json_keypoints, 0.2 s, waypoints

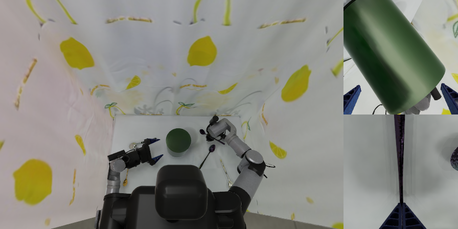R 458 -275 30, 12 -5 -99, -86 49 -13, 4. L 338 71 164, 47 -80 -38, 78 17 60, 103. Camera 54 6 1299, 41 -1 -91, -1 -100 1
{"right": {"points": [444.0, -269.0, 149.0, 468.6, -281.2, 31.6, 448.1, -269.5, 28.5]}, "left": {"points": [281.4, 166.6, 209.2, 385.7, 81.4, 201.3, 289.6, 60.0, 126.9]}}

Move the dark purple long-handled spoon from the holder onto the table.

{"right": {"points": [444.6, -270.1, 141.9, 467.6, -282.3, 24.3, 450.3, -272.5, 21.6]}, "left": {"points": [282.5, 167.9, 205.5, 387.5, 83.6, 197.3, 289.4, 58.8, 126.5]}}
